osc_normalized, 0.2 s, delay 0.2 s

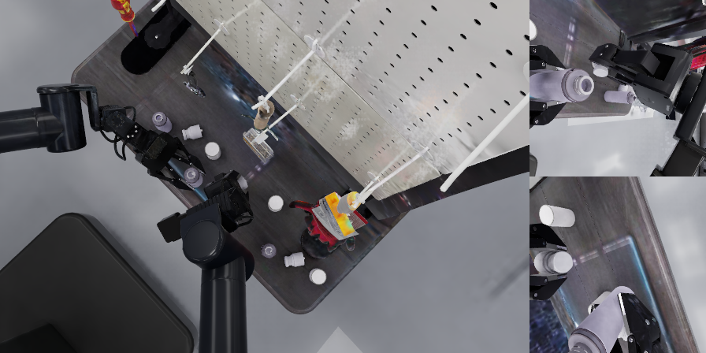R 543 -69 105, 35 14 -93, 26 94 23, 27. L 488 7 95, 17 -85 -50, -98 -20 0, 32. Camera 485 -192 1401, 9 8 -99, 73 -69 1

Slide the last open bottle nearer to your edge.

[0.035, -0.004, -0.101, -0.110, -0.102, 0.102, 1.00, 0.000, 0.000, 0.000, 0.000, 0.000, 0.000, 1.00]
